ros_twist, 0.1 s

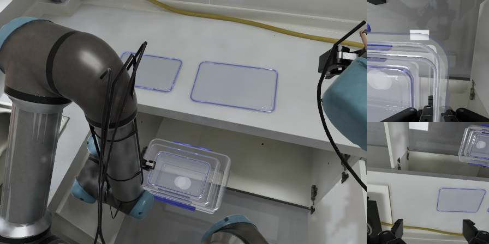R 374 -280 418, 50 -1 -87, 2 100 0, 88. L 397 204 -142, 24 -18 -95, 12 98 -15, 5. Camera -14 -72 813, 54 15 -83, 17 -98 -7

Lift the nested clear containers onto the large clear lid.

right_twist: {linear: {x: 0.000, y: 0.000, z: 0.000}, angular: {x: 0.00, y: 0.00, z: 0.00}}
right_gripper: {position: 0.088}
left_twist: {linear: {x: -0.003, y: -0.001, z: 0.223}, angular: {x: 0.00, y: 0.00, z: 0.00}}
left_gripper: {position: 0.000}
